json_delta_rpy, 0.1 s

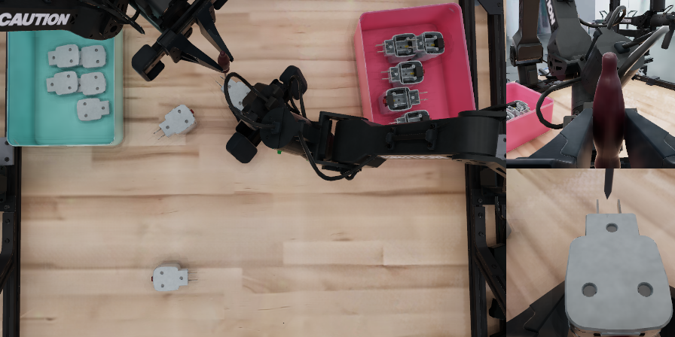R 150 7 24, 52 64 -57, 78 -63 0, 42. L 171 35 183, -68 -73 0, -73 68 1, 16. Camera -3 3 700, 4 -2 -100, -1 -100 2

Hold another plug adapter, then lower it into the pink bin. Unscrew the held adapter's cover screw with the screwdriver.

{"right": {"grip": 0.43}, "left": {"position": {"x": 0.1, "y": -0.1, "z": -2.5}, "grip": 0.12}}
